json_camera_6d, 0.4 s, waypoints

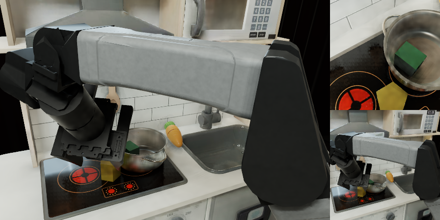R -122 99 486, 6 41 91, 99 8 -11, 70. Camera 421, 5 -91 -41
{"arm": {"position": [-0.122, 0.099, 0.486], "rotation": [0.119, -0.910, 0.396, 0.991, 0.083, -0.106], "gripper": 0.070}}

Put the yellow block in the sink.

{"arm": {"position": [-0.117, 0.114, 0.542], "rotation": [0.243, -0.914, 0.325, 0.951, 0.160, -0.264], "gripper": 0.070}}
